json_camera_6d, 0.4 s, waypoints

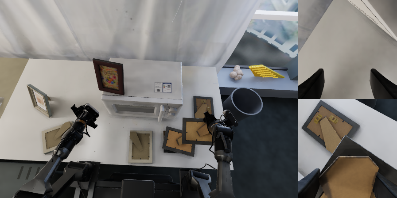R 327 136 807, 21 1 98, 47 87 -11, 67. L -334 61 868, -3 -46 89, 59 71 39, 58. Camera 992, 2 -43 -90
{"right": {"position": [0.327, 0.136, 0.807], "rotation": [0.855, -0.488, -0.174, 0.474, 0.873, -0.114], "gripper": 0.067}, "left": {"position": [-0.334, 0.061, 0.868], "rotation": [0.807, -0.534, -0.252, 0.589, 0.710, 0.385], "gripper": 0.058}}

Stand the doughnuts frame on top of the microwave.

{"right": {"position": [0.217, 0.059, 0.752], "rotation": [0.420, -0.886, -0.197, 0.907, 0.405, 0.115], "gripper": 0.027}, "left": {"position": [-0.244, 0.076, 0.843], "rotation": [0.938, 0.199, -0.282, 0.008, 0.806, 0.592], "gripper": 0.058}}
